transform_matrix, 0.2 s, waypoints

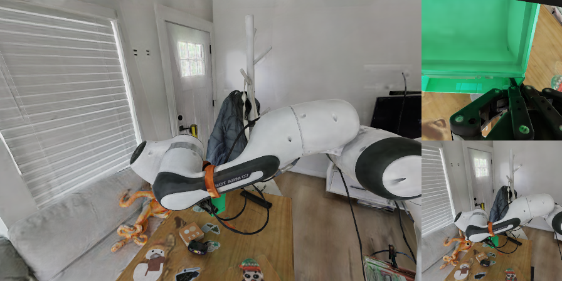R 589 66 125, -30 -53 -79, -91 41 8, 4. Camera 323 489 578, 49 -79 -36, -86 -51 -6
matrix: -0.281 -0.911 -0.303 0.589 -0.747 0.406 -0.527 0.066 0.603 0.079 -0.794 0.125; gripper: 0.004

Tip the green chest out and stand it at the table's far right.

matrix: -0.419 -0.875 -0.241 0.607 -0.801 0.481 -0.356 0.052 0.427 0.044 -0.903 0.130; gripper: 0.000
